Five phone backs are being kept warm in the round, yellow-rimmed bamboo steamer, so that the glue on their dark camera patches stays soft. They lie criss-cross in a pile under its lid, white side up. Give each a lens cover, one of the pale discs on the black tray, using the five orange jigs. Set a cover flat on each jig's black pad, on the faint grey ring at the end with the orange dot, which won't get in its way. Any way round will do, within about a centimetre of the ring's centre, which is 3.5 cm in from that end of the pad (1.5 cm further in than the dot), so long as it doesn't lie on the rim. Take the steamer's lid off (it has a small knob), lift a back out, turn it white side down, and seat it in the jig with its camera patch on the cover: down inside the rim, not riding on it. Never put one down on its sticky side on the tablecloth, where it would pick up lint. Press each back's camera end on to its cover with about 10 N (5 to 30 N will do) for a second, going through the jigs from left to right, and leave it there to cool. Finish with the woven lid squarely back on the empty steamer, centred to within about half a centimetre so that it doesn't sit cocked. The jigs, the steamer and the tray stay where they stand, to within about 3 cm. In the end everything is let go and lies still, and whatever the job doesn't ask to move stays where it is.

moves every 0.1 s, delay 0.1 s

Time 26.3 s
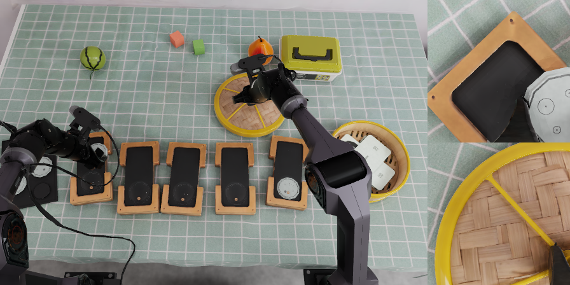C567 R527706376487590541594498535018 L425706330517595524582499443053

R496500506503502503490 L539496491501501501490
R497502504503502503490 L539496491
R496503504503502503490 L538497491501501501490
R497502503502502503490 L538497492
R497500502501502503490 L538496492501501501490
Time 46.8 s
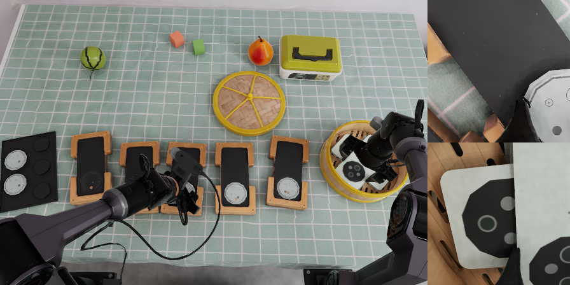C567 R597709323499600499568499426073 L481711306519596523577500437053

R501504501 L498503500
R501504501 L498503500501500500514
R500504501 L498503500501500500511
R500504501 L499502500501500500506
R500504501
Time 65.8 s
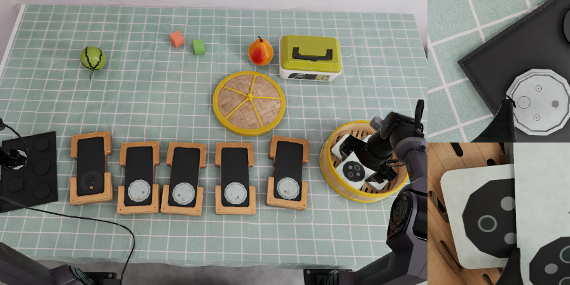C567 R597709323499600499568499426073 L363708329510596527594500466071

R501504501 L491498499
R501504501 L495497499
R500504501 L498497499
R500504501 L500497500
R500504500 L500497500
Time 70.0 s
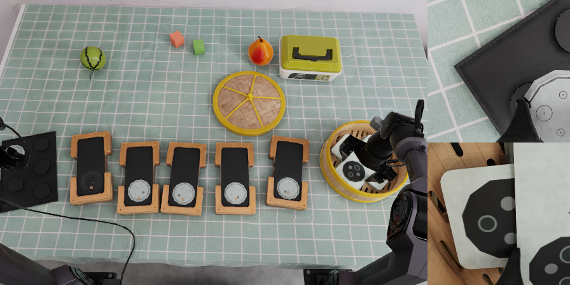C567 R597709323499600499568499426073 L369706328512595528593500463052

R500504501 L540496487499505501490
R500504501 L538495489500504501490
R501504500 L538495490501504501490
R500504500 L537496489501504501490
R500504501 L538496489501504501490
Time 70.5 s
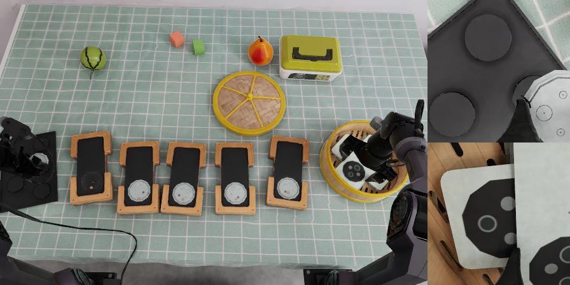C567 R597709323499600499568499426073 L386706323514596526590498455052

R500504501 L538496490501503501490
R501504500 L538495491501503501490
R501504500 L538496490501503501490
R500504501 L537496490501503501490
R500504501 L534497490501503501490
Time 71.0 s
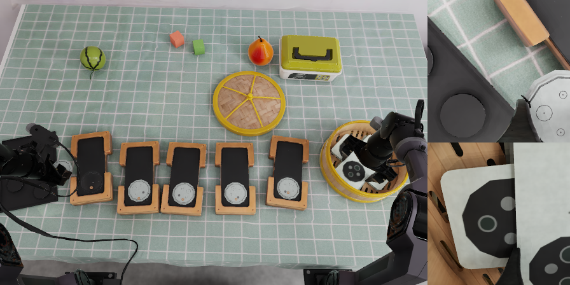C567 R597709323499600499568499426073 L403706318516596525586498450052

R500504501 L524497493
R501504500 L519497494501502501490
R500504500 L516497495
R500504501 L514497496501502501490
R500504501 L512497496
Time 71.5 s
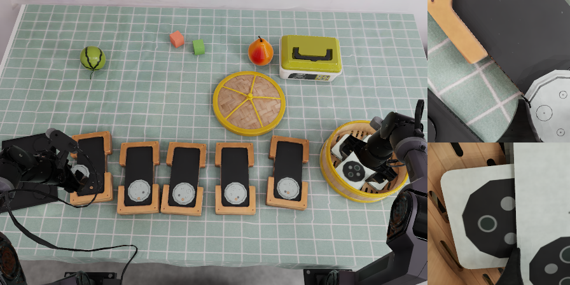C567 R597709323499600499568499426073 L413706315517595524585498447052

R500504501 L508497497
R501504500 L507497497
R501504500 L506497498501501502490
R500504501 L506497498
R500504501 L506497498
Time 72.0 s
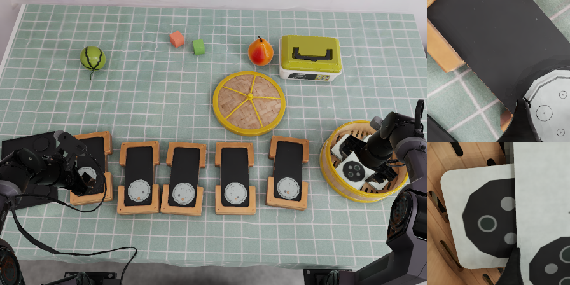C567 R597709323499600499568499426073 L417706314517595524584499445052

R500504501 L505497498
R500504501 L502497499
R501504500 L499497499
R501504500 L498497500
R500504501 L498497500
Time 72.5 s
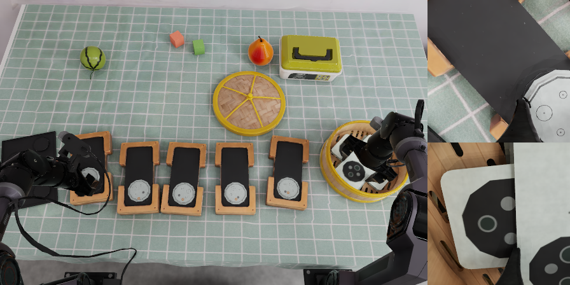C567 R597709323499600499568499426073 L419706314517596524584499445052

R500504501 L498498500
R500504501
R501504500
R500504500
R500504501
R500496501 L500505500
R501488501502500499490 L501510500
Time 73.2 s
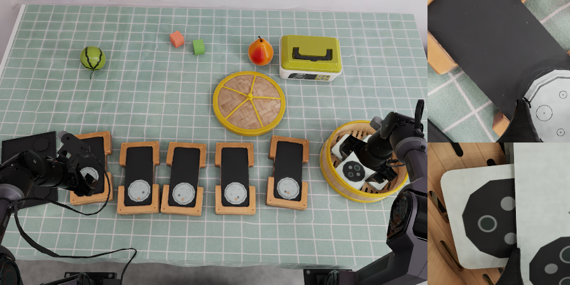C567 R597709323499600499568499426073 L418705314516595525584500445052

R501476501504500499490 L501512500
R501464501506500498490 L501513501
R494457503507499499490 L502512501
R487455504508499501490 L502512501
R475465507507499505490 L502511500
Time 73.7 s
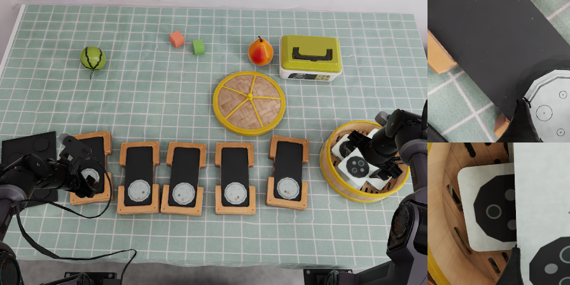C567 R597701324501600505568503427073 L418708314515595526584502446052

R465475509507498509490 L502511500
R459481509507498511490 L502508500
R457482509507497512490 L502506500
R457481507507497512490 L502505499
R456482506506497512490 L502504499
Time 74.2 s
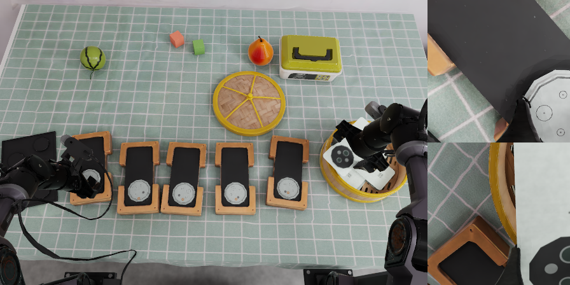C567 R581694329487598514568519429073 L418710314515595526584502446052

R456481504506497512490 L502504499499501499514
R457481503505497512490 L502503500500501499511
R457480502505497512490 L501502500500501499507
R457479501506497512490
R457478500506497513490 L499493500
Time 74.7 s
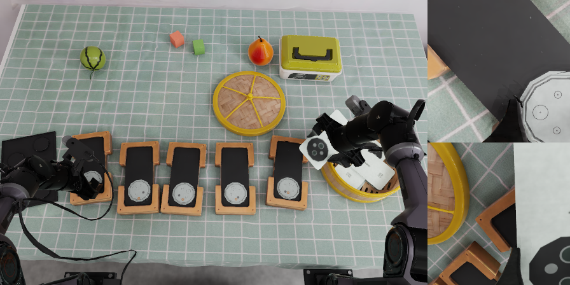C567 R564688331471594520565535433073 L418711314517595526583501444062

R457477499506497513490 L499484500
R458477499506497513490 L506475500500495496500
R458476498506496513490 L512467502500491493500
R459475497505496513490 L519467503500486488500
R460473495505496513490 L524469503500484485500
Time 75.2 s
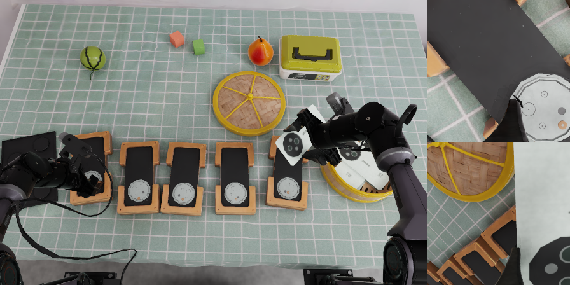C567 R547682330454586524560549437073 L421704314520594526587495451062

R460472494505496513490 L528470503499483482500
R460471493505496513490 L530469504499483481500
R461471491505496514490 L531468504498483481532
R462471490505496514490 L532467503498484481532
R463470489504496514490 L532466503498484480519
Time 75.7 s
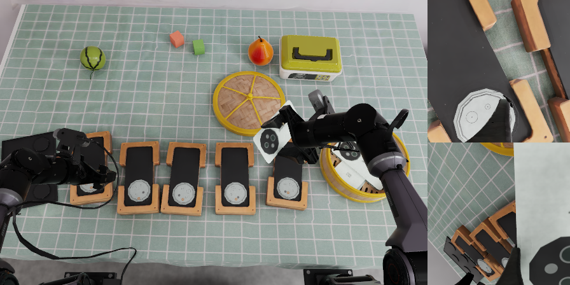C567 R532673328439575525552562441073 L432695315536589529592471474091

R463468488504496514490 L532466502497485480500
R464467486504496514490 L532465502497486479500
R464467485504496515490 L532464502496487479500
R466466484503496515490 L532463501495487478500
R467465483503496515490 L532462501495488478500
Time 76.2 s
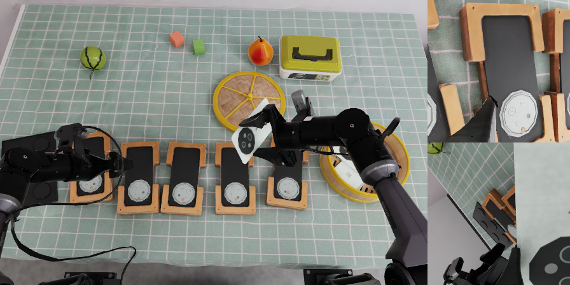C567 R518664324425561524541572444073 L445684315553579533584445496094

R468464482503496515490 L532461499494489478500
R469463480502496515490 L532460499494490478500
R471463479502496516490 L532459498493491478500
R472462478502495516490 L531458497493492477500
R474461477501495516490 L531457496492493477500
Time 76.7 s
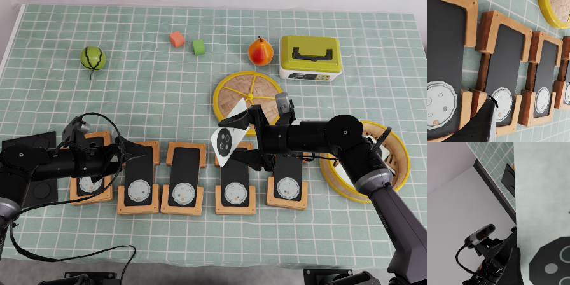C567 R505652318413545521528579445073 L457672315568564534563424517094

R475460476501495516490 L531457495492494477500
R477460475501495516490 L530456494492495477500
R478459474500495516490 L530455493491496477500
R481460474500495516490 L529455492491497477500
R483461474499496516490 L529454491491498477500
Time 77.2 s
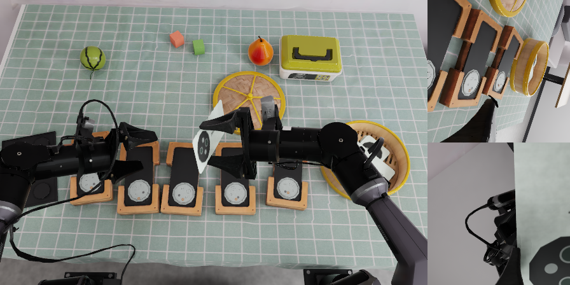C567 R495640310405527515515582444073 L468658314582546534535413534094

R487466477500496513490 L527454490490500478500
R491471481501497511490 L525456490491501479500
R495478486502497507490 L519464491494501484500
R498484490502498505490 L515469491495502487500
R500488492502498503490 L513472491496502489500
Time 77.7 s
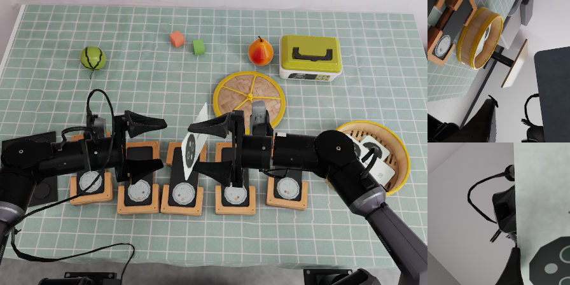C567 R491633305402517513506582442073 L477646312590530531513413547094

R500489493503499502490 L512473491497502489500
R500489493503499502490 L511476491498502490500
R501489494503499502490 L509479492499502493500
R501490494502498502490 L507482492499503494500
R501492495502498502490 L507482492500503494500
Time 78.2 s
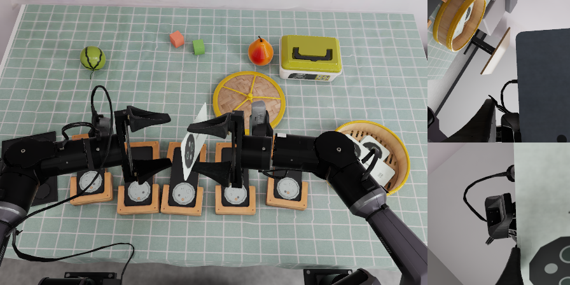C567 R491632305402516514505582443073 L481640311593522529503415553094

R500493495 L507482492500503494500
R500495496 L507482492500503494500
R500496497 L506483492500503495500
R500497499 L504486493500502496500
L503488493501502498500
